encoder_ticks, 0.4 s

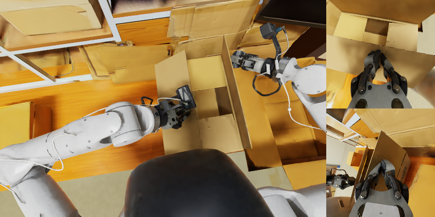R joints 68 -8 -48 -106 44 7 42, 491 -285 386, 65 60 -47, 28 -76 -58, 0. L joints -2 -54 -20 -121 -1 4 -52, 326 -90 347, 15 -77 -61, -98 -19 0, 0. Camera 190 13 950, 27 -4 -96, -16 -99 0
2820,1957,1507,841,2545,2122,2528,0,2025,1439,1825,672,2034,2092,1454,0

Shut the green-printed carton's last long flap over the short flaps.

2733,1756,1508,801,2624,2235,2424,1,2026,1341,1879,727,2080,2120,1412,1
